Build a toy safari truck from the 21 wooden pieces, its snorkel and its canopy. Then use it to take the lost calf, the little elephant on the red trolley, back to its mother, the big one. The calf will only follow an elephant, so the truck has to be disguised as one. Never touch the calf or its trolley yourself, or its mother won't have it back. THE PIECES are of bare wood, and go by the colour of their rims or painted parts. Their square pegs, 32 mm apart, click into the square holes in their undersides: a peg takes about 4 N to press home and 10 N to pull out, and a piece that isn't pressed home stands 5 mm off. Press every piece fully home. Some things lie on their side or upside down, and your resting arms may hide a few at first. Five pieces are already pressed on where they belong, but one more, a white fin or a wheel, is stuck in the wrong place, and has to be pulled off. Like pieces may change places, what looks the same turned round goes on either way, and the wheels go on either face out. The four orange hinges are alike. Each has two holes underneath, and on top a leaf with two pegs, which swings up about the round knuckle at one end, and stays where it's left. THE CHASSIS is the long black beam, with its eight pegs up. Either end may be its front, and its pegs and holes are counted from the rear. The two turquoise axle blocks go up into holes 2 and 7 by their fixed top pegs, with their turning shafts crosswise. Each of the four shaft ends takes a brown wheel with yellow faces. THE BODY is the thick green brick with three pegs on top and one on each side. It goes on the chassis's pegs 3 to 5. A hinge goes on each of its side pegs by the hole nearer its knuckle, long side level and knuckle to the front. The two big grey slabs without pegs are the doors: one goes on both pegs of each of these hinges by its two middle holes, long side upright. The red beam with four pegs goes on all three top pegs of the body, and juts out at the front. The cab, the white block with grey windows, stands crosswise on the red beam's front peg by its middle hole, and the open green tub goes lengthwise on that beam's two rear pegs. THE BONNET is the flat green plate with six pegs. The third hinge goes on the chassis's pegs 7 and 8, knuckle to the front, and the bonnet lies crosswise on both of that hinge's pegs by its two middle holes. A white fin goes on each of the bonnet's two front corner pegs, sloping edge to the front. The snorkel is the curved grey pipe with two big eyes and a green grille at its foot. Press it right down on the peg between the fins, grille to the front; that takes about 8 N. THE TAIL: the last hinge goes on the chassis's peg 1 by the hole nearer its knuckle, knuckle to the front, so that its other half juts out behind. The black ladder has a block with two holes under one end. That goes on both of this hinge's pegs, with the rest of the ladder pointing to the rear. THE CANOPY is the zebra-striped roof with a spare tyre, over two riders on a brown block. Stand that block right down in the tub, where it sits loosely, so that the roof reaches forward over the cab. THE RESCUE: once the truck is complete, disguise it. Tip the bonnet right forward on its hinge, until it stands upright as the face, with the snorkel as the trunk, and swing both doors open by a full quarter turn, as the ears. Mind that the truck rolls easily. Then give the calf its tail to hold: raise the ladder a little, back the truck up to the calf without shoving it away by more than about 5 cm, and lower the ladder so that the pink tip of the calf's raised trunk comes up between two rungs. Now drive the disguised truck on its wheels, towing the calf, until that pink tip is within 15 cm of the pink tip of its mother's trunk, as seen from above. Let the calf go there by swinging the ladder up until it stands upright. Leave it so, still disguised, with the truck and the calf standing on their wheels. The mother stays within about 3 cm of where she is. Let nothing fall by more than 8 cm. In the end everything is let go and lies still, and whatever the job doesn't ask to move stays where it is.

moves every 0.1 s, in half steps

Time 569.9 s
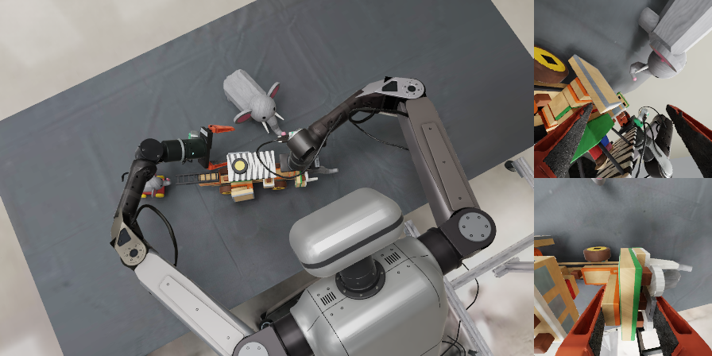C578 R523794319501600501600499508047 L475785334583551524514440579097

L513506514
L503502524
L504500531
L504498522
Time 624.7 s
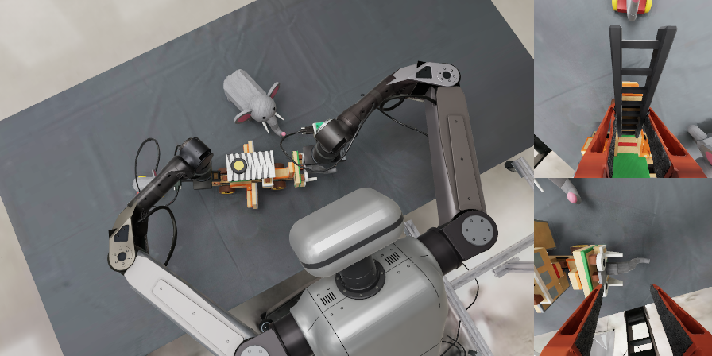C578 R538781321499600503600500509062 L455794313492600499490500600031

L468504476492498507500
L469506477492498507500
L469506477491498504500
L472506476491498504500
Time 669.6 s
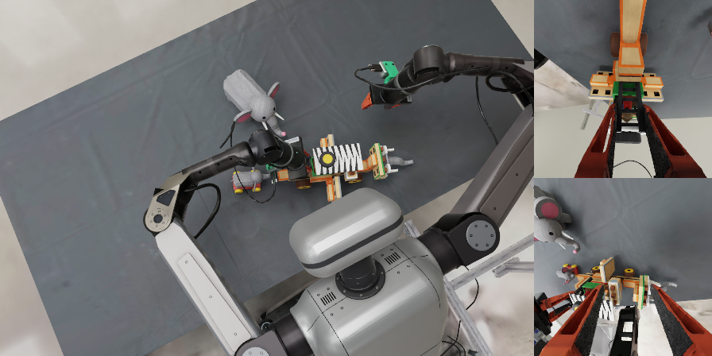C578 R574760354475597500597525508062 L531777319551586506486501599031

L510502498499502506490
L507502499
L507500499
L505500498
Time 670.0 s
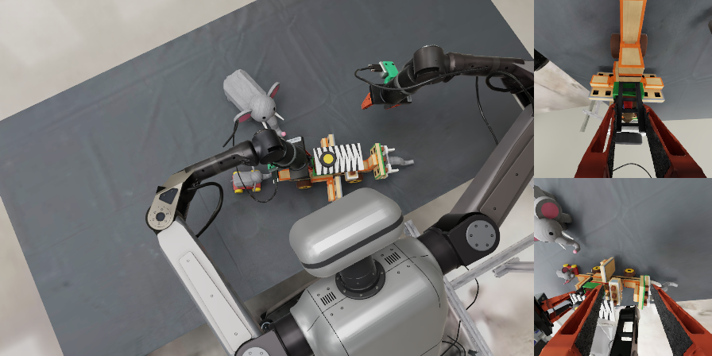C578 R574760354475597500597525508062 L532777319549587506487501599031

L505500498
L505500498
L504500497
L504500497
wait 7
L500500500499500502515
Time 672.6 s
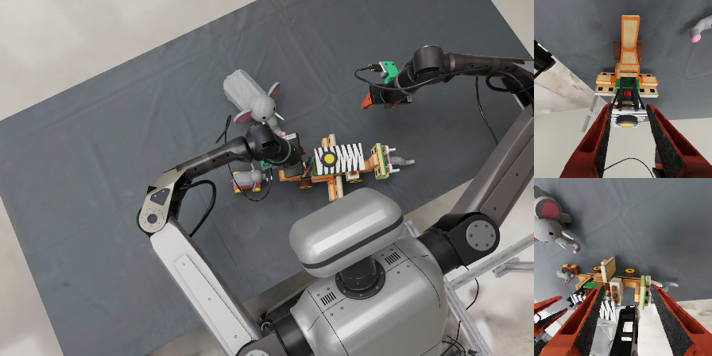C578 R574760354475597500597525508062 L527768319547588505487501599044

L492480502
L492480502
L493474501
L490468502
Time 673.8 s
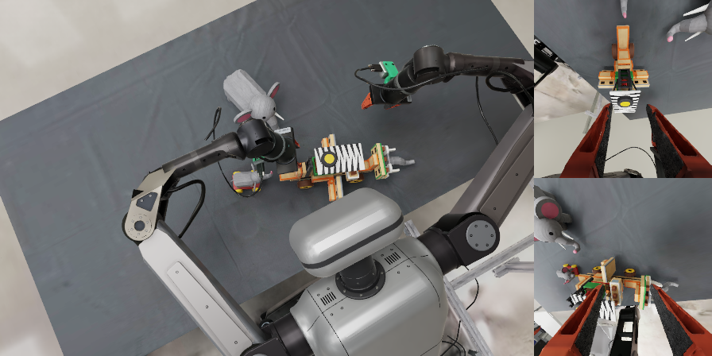C578 R574760354475597500597525508062 L522754319544590509489495599044

L504492500
L506498501
L506500501
L506500501
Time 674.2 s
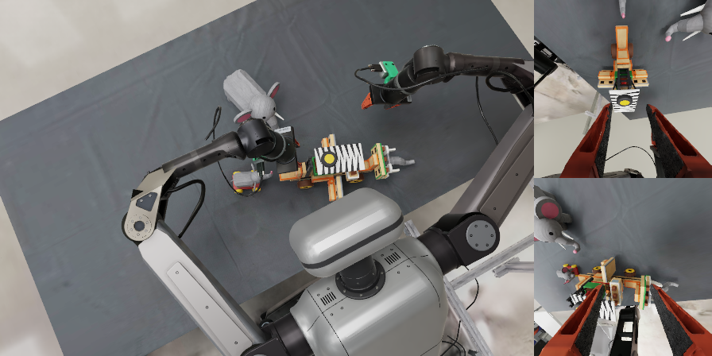C578 R574760354475597500597525508062 L522753319543590510490494599044

L504498500
L504498502
L504500502
L504500500
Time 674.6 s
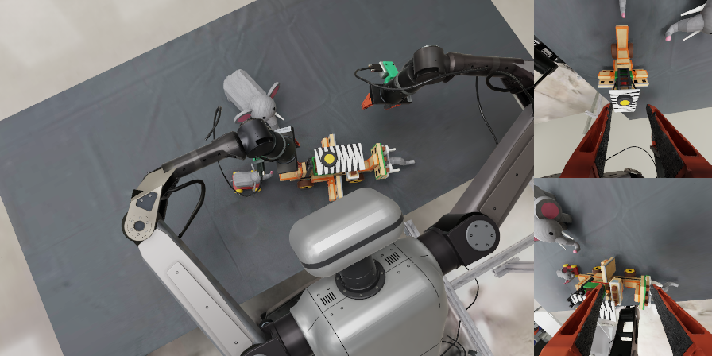C578 R574760354475597500597525508062 L522753319543590510490494599044

L504500500
L504500502
L504498502
L504498502
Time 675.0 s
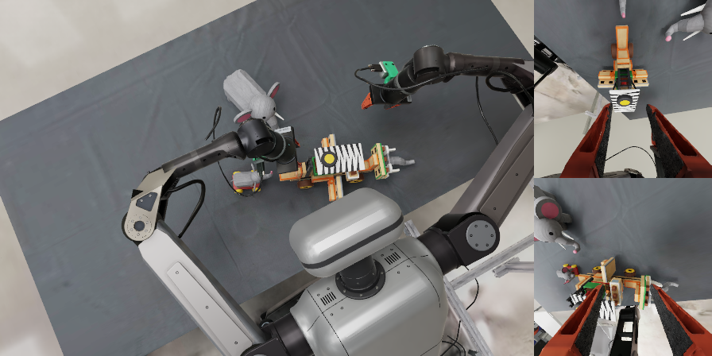C578 R574760354475597500597525508062 L522753319543590510490494599044

L504500502
L504500500
L504500500
L504500502
L504500502
L504498502
L504500502
L504500500
L504500500
L504500502
done
